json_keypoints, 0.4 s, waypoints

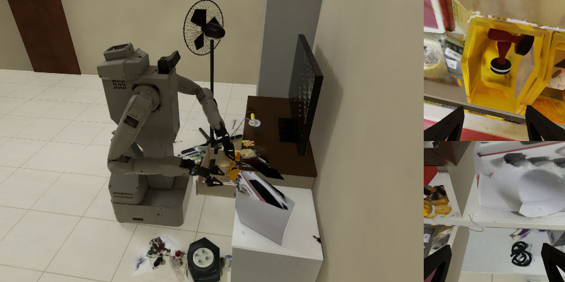R 448 -257 536, 94 -2 -35, -2 -100 1, 89. L 504 44 471, 44 -12 -89, -4 99 -16, 58. Camera 520 -1475 1641, -9 82 -56, 99 11 0
{"right": {"points": [335.9, -254.0, 577.9, 449.5, -202.0, 535.7, 447.4, -311.3, 536.9]}, "left": {"points": [451.9, 58.6, 578.4, 502.7, 82.5, 465.4, 505.8, 5.2, 477.6]}}

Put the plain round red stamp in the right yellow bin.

{"left": {"points": [448.0, 63.1, 590.0, 498.3, 87.9, 476.7, 500.9, 9.0, 488.7]}}
